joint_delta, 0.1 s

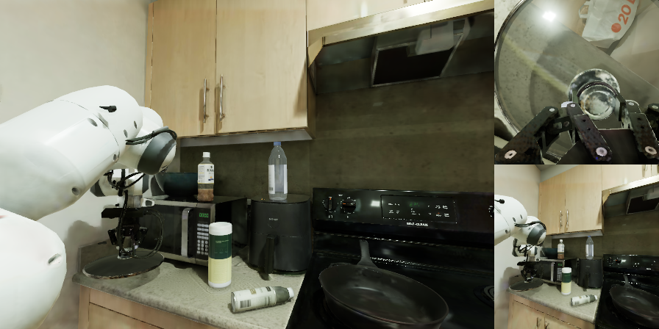R joints 14 48 39 -79 -31 114 21, 539 473 98, -4 -3 -100, -59 81 0, 41. Camera -33 -312 394, 90 44 5, 44 -90 1

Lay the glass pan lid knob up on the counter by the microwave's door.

R528547487562481513503459
